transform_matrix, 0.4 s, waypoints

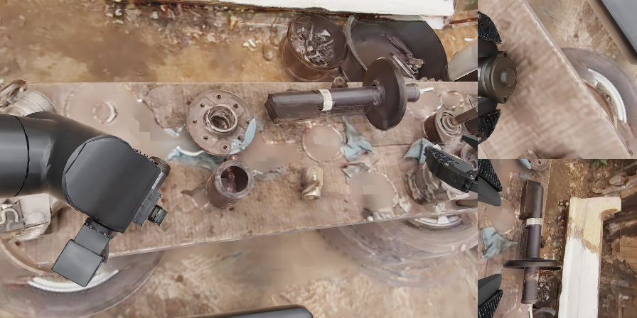R 376 -337 224, 80 21 -57, 25 -97 -1, 82. L 339 176 17, 20 -10 -98, 55 84 3, 48. Camera 149 197 713, 35 -29 -89, -11 -96 27
right matrix: 0.555 0.246 0.795 0.376 0.135 -0.969 0.205 -0.337 0.821 -0.007 -0.571 0.224; gripper: 0.082
left matrix: -0.814 0.546 0.198 0.339 0.538 0.837 -0.097 0.176 -0.219 0.027 -0.975 0.017; gripper: 0.048

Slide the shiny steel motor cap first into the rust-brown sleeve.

left matrix: -0.958 0.250 0.143 0.344 0.195 0.928 -0.317 0.146 -0.212 -0.276 -0.938 0.083; gripper: 0.006
